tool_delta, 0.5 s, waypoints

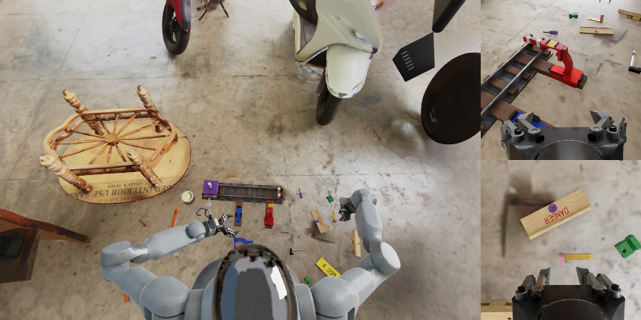R 570 1442 385, -3 100 -2, 14 3 99, 41. L -34 1390 334, 64 70 30, 42 0 -91, 89. Camera 1541, -1 88 47, 100 1 0

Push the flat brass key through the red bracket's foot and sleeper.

R490497500501497501499 L500500499500500500501
